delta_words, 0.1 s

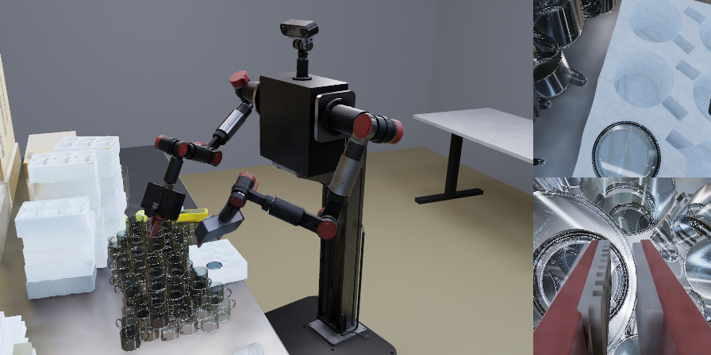R -374 769 1572, -32 87 -37, -77 -1 64, 8. L -193 811 1615, -37 73 57, 80 -7 60, 69. Base. Camera 964, 0 34 94, 100 0 0

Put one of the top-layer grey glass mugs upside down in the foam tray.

R right 12 up 16 away 2 tipnear 7 ccw 1 tipright 3 close 7 L left 8 up 19 away 1 tipaway 7 ccw 2 tipleft 2 open 1 B500500501
